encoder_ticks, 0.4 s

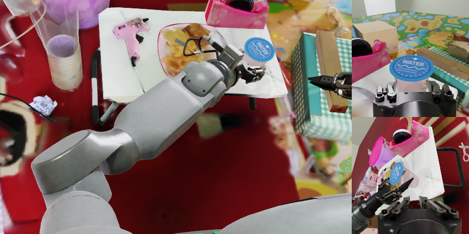R joints -2 16 -61 83 121 -26 -23, 529 -298 331, 54 65 -53, 2 -64 -77, 19. L joints 20 -82 33 -57 -37 13 4, 642 -189 266, 59 -66 -45, -75 -67 0, 62. Camera 3 205 1080, 49 -17 -86, -9 -99 15
2026,2231,1350,2991,3426,1756,1786,19,2270,1115,2418,1395,1626,2200,2094,62

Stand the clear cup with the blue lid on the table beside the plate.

2026,2231,1350,2991,3426,1756,1786,18,2246,1099,2455,1450,1597,2169,2097,52
